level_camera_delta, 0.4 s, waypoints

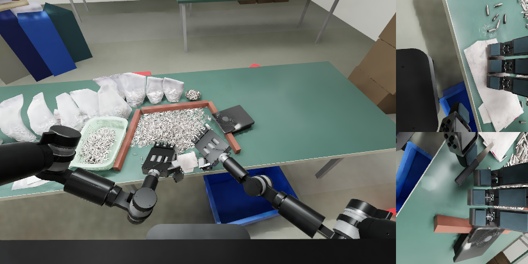R 53 766 481, 36 92 18, 1 18 -98, 10, tips -111 -72 125, -93 -90 114, -64 -102 117, -43 -122 111. L -107 783 400, 8 97 -23, -50 24 83, 63, tips -111 57 137, -121 128 132, -98 148 129, -73 167 125. Base. Camera 808, 0 77 63, 100 0 0

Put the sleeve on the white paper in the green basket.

R500500500500500500499t499500500i500500500m500500500r500500500 L499506512500500500481t500505497i511486496m511485496r510485496
